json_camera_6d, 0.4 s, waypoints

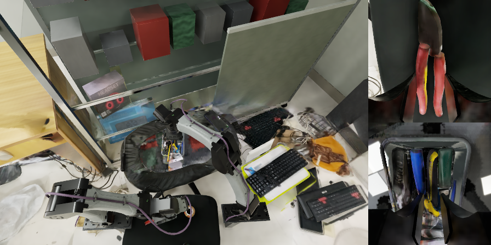R -48 84 1021, 0 22 98, 100 0 0, 25. L -95 418 904, 34 44 83, 27 80 -53, 39. Camera 1383, 1 -56 -83
{"right": {"position": [-0.048, 0.084, 1.021], "rotation": [0.002, -0.976, 0.218, 1.000, 0.002, -0.001], "gripper": 0.025}, "left": {"position": [-0.095, 0.418, 0.904], "rotation": [0.902, -0.402, -0.157, 0.266, 0.804, -0.532], "gripper": 0.039}}

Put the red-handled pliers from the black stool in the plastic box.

{"right": {"position": [-0.046, 0.073, 1.000], "rotation": [0.000, -0.973, 0.230, 1.000, 0.000, -0.004], "gripper": 0.024}, "left": {"position": [-0.096, 0.418, 0.904], "rotation": [0.902, -0.402, -0.157, 0.266, 0.804, -0.532], "gripper": 0.000}}
